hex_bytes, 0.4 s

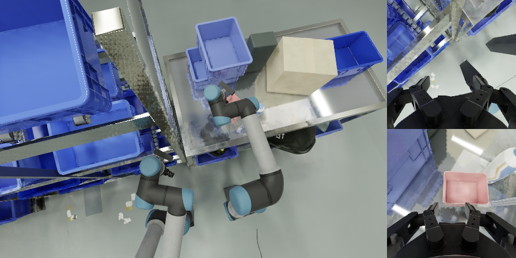R 185 989 454, 36 90 26, 68 -6 -73, 54. L -169 972 49, -1 100 0, 90 1 -43, 85. Camera 1106, 0 96 27, 100 0 0

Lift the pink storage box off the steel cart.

89E6C589E7D28A383979D800800800800800800005
